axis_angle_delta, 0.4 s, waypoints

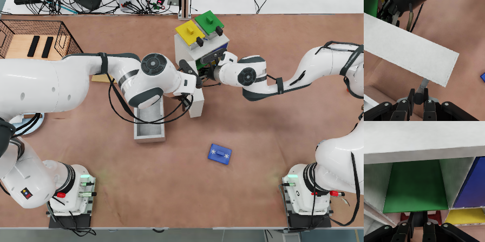R 530 -81 98, 57 37 -73, 53 -85 -2, 17. L 319 21 207, 16 -24 -96, -82 -57 0, 18. Camera -90 27 1044, 34 0 -94, 0 -100 0

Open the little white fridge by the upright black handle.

right position: 0.7 0.5 -0.8; rotation: -0.36 0.16 0.92 1.8; gripper: 0.0
left position: 0.0 0.0 0.0; rotation: 0.56 -0.66 -0.50 0.1; gripper: 0.0
